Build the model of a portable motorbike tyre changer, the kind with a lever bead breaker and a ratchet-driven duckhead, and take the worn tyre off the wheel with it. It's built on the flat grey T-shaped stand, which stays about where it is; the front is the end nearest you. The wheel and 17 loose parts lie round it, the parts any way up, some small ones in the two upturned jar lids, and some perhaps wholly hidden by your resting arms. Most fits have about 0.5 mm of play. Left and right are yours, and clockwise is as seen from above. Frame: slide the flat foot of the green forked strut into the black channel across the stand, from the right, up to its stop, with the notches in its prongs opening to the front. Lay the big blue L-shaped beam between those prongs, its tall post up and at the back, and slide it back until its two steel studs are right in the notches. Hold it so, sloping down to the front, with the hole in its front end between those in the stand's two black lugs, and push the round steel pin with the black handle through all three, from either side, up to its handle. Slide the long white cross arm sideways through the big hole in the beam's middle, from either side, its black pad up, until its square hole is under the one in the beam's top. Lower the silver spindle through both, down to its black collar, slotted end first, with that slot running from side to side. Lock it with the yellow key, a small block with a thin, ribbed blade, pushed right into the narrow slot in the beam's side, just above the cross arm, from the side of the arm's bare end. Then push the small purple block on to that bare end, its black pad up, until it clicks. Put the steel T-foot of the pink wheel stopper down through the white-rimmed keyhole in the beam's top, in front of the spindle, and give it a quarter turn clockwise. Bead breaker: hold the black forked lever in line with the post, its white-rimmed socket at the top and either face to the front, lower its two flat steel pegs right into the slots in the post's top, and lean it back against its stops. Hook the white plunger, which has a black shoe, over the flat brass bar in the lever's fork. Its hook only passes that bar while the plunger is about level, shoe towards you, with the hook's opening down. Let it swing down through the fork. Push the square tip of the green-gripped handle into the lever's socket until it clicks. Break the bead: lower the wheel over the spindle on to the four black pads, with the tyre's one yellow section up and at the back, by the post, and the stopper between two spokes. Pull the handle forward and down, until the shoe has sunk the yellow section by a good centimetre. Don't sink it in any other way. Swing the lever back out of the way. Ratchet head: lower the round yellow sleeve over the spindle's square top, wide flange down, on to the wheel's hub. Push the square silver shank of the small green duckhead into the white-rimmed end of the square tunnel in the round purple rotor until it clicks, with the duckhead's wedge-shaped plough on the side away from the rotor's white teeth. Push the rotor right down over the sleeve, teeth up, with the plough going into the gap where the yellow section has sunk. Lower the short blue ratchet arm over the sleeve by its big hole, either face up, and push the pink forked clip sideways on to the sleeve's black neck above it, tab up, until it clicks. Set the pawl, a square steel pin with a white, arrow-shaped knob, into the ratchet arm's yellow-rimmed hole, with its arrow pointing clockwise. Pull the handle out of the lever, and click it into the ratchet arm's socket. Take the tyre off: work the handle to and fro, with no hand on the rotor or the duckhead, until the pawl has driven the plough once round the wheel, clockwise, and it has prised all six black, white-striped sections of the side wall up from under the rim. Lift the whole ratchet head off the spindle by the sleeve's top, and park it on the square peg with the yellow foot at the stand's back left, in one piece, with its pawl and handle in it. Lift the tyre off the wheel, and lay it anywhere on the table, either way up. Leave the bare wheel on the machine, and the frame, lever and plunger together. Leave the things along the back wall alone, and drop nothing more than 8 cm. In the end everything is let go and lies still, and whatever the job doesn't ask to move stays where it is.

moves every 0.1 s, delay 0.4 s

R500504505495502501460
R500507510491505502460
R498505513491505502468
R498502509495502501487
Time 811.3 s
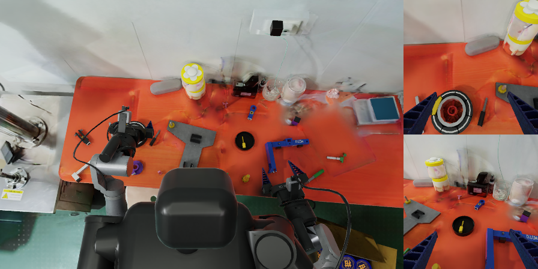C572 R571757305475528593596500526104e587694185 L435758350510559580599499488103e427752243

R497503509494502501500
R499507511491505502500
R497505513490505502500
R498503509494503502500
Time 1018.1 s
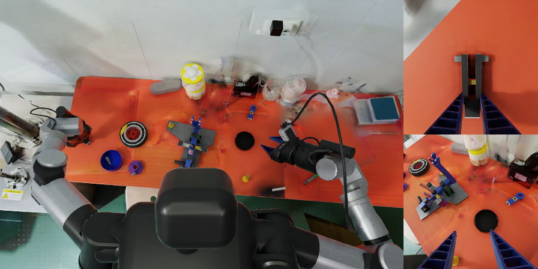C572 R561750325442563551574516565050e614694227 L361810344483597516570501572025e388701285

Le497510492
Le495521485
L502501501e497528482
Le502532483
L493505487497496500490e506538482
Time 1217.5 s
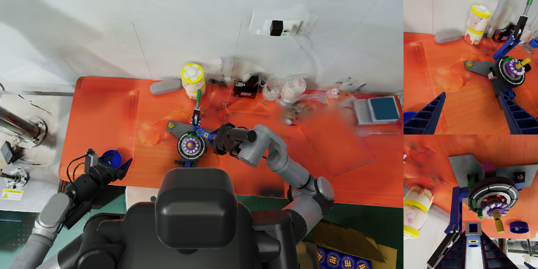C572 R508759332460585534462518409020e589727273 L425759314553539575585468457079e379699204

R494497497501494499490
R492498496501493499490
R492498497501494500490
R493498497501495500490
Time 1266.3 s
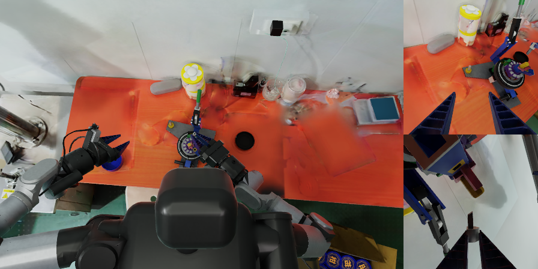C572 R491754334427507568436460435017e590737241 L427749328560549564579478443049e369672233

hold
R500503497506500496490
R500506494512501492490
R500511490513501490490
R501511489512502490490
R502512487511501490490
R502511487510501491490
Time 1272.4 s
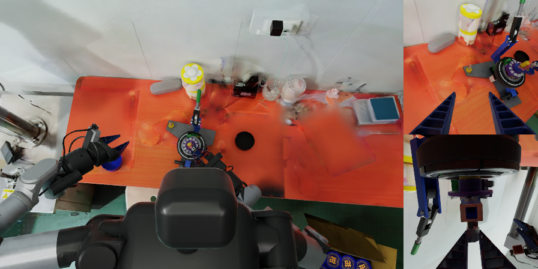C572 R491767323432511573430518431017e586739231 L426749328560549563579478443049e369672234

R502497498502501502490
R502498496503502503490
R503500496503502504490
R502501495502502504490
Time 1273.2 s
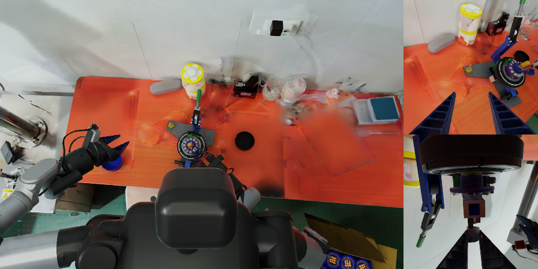C572 R492766322434505575426517435017e586739230 L426749328560549563579478443049e369672234

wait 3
R500500500504500503490
R500501500507499505490
R499504501507498505490
R500503501507498505490
R500503501504499503490
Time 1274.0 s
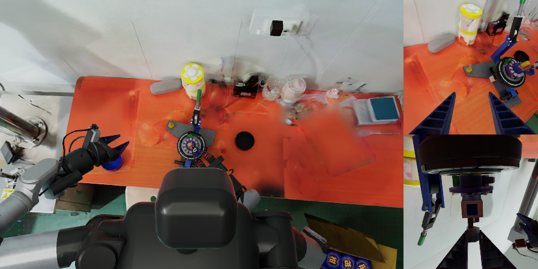C572 R492766322435502576426517435017e585740231 L426749328560549563579478443049e369672234

R499503501
R499501501
R499502501
R499502500
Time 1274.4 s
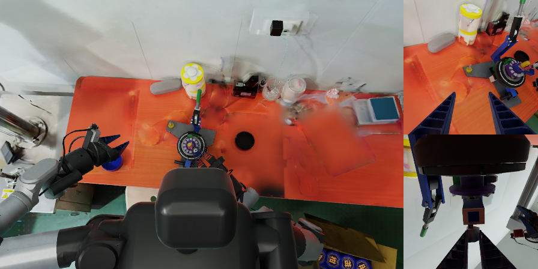C572 R493767322434490574426517436017e584741237 L426749328560549563579478443049e369672234

R500502499
R500503498
R501503498
R501503498
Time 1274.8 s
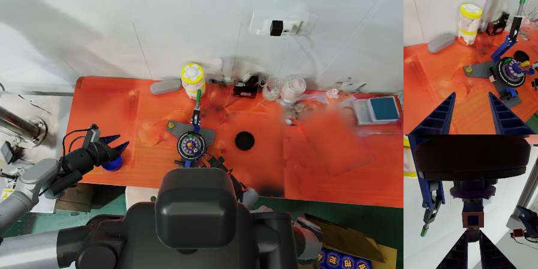C572 R493767322434489574425517436017e584742238 L426749328560549563579478443049e369672234

R500503499
R500502499
hold
hold
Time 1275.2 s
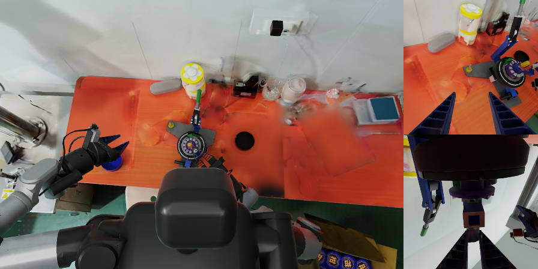C572 R493767322434489574425517436017e584742238 L426749328560549563579478443049e369672234

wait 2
R500501501498500498490
R499501501495501497490
R499500502494501496490
R499500501494501496490
R500499502495501496490
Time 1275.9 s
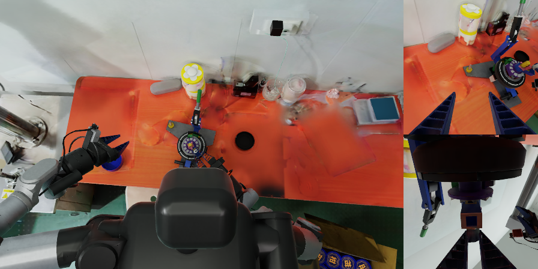C572 R493768321433490574426517435017e584742237 L426749328560549563579478443049e369672234

R499499502495501496490
R499499502495501496490
R498498502494502496490
R499499502496501497490
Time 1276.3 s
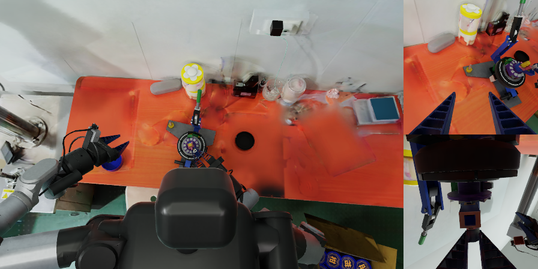C572 R492769322434500575426516435017e585740233 L426749328560549563579478443049e369672234

R500498502
R500502502
R500503502499500499490
R499502501
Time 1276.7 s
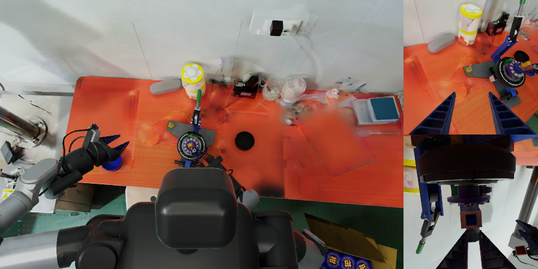C572 R491769322435510576426516435017e584740228 L426749328560549563579478443049e369672234

R500501502
R500503502
R499503502
R498502501
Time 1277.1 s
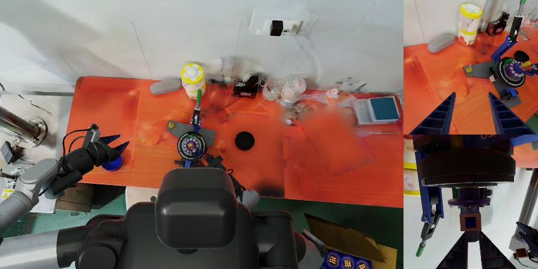C572 R492770323436511576426516435017e584740228 L426749328560549563579478443049e369672234

hold
hold
hold
hold
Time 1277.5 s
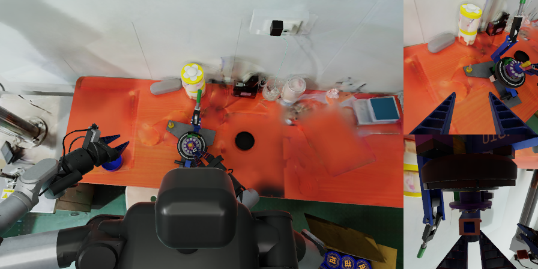C572 R492771323436511576426516435017e583741228 L426749328560549563579478443049e369672234

R499500500500500500514
R500500499500500500513
R500500499500500500510
hold
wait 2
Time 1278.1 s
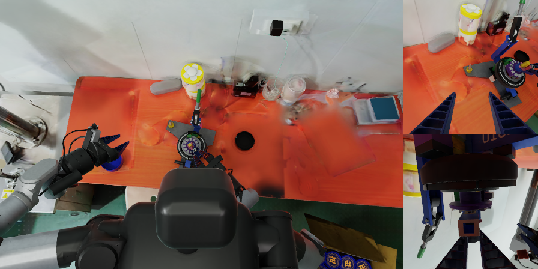C572 R492771324436511576426516435023e583741228 L426749328560549563579478443049e369672234

hold
hold
hold
hold
